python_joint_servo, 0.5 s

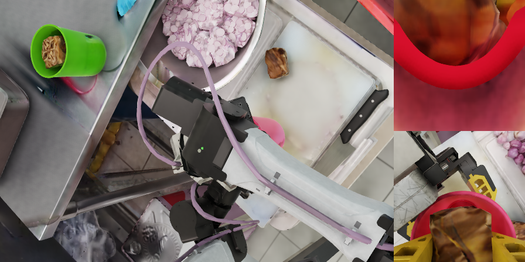R joints 40 114 119 -79 -21 -46, 289 95 219, -3 44 -90, 100 1 -4, 43. L joints 0 90 10 79 55 1, 290 95 143, 58 -81 -2, -81 -58 0, 77. Camera 212 -288 960, 14 52 -85, -31 -79 -53
right.servo_j([0.707, 1.996, 2.078, -1.375, -0.359, -0.807])
right.gripper.move(0.043)
left.servo_j([-0.002, 1.577, 0.166, 1.378, 0.955, 0.022])
left.gripper.move(0.077)

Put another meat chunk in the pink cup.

right.servo_j([0.706, 1.979, 2.067, -1.364, -0.350, -0.804])
right.gripper.move(0.000)
left.gripper.move(0.036)
